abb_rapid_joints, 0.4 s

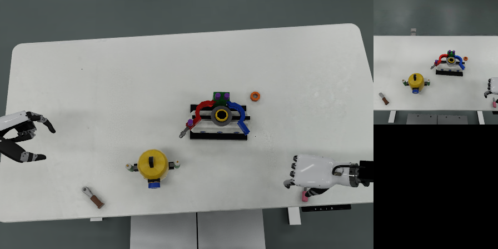R joints 71 -61 -26 88 -114 -22 39, 254 -268 61, -48 19 -86, 41 91 -3, 43, tips -42 120 189, -43 180 205, -49 122 152, -69 128 142, -89 134 133. L joints -84 78 15 -73 54 -47 -29, 348 347 220, -23 -83 -51, 97 -14 -20, 59, tips 37 84 198, 40 174 210, 44 111 155, 65 115 148, 87 119 142. Camera 158 27 959, 30 0 -95, 0 -100 0
T_ROB_R: MoveAbsJ [71.4,-61.5,-25.9,88.2,-113.6,-22.4,39.3], vmax, fine, tool0;
T_ROB_R: g_MoveTo 43.1;
T_ROB_R: Set_thumb [-42.1,119.7,189.4];
T_ROB_R: Set_index [-43.3,179.6,204.7];
T_ROB_R: Set_middle [-49.3,121.8,151.5];
T_ROB_R: Set_ring [-68.9,128.0,141.7];
T_ROB_R: Set_little [-88.7,134.4,132.8];
T_ROB_L: MoveAbsJ [-83.7,78.0,15.1,-73.2,54.1,-47.0,-28.9], vmax, fine, tool0;
T_ROB_L: g_MoveTo 58.7;
T_ROB_L: Set_thumb [37.0,84.2,198.2];
T_ROB_L: Set_index [40.0,174.0,210.1];
T_ROB_L: Set_middle [43.8,111.4,154.9];
T_ROB_L: Set_ring [65.5,115.3,148.4];
T_ROB_L: Set_little [87.0,118.6,142.2];

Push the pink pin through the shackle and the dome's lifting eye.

T_ROB_R: MoveAbsJ [72.8,-61.3,-30.0,86.7,-116.0,-28.0,38.6], vmax, fine, tool0;
T_ROB_R: g_MoveTo 48.2;
T_ROB_R: Set_thumb [-42.1,119.9,189.3];
T_ROB_R: Set_index [-43.3,179.3,204.8];
T_ROB_R: Set_middle [-49.2,121.8,151.4];
T_ROB_R: Set_ring [-68.9,128.0,141.6];
T_ROB_R: Set_little [-88.7,134.4,132.7];
T_ROB_L: g_MoveTo 63.3;
T_ROB_L: Set_thumb [37.0,84.7,198.2];
T_ROB_L: Set_index [40.0,173.5,210.2];
